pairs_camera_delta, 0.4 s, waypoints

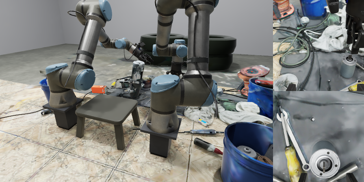R 290 -53 1263, 0 91 41, 93 15 -33, 50. L 126 -236 1391, 78 60 -15, -44 36 -82, 75. Camera 620, 0 -92 -40

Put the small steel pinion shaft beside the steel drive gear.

R: position x=+48 y=-64 z=-80 rotation rx=+17.6 ry=-14.9 rz=-5.7 grip=+1 | L: position x=+0 y=+0 z=+0 rotation rx=+0.0 ry=+0.1 rz=+0.0 grip=+1
